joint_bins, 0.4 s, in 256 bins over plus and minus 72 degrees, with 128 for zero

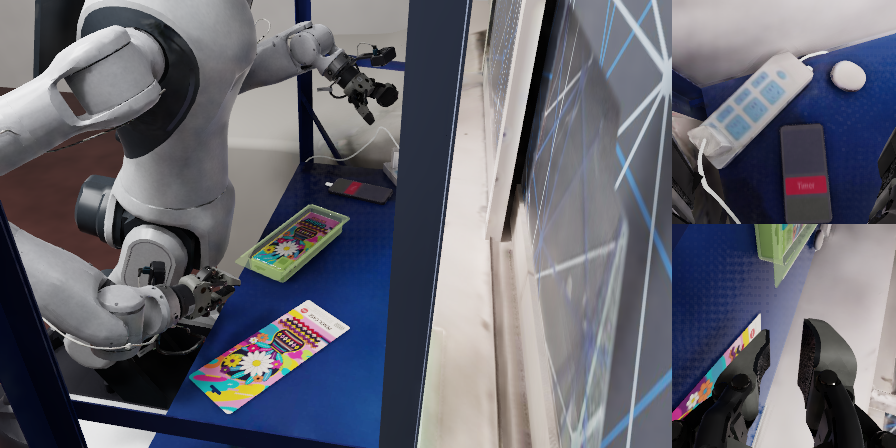R joints -147 -48 98 -110 -163 32 -40, 128 -187 83, 43 85 -30, 13 26 96, 20. L joints 109 -80 -123 -134 52 -31 -61, 351 348 224, 79 -21 -58, -27 -96 -3, 121. Camera 490 -1023 803, -16 82 -55, 98 19 0

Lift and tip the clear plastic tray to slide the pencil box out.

140 129 109 122 117 119 135 42 128 128 128 128 128 128 128 255
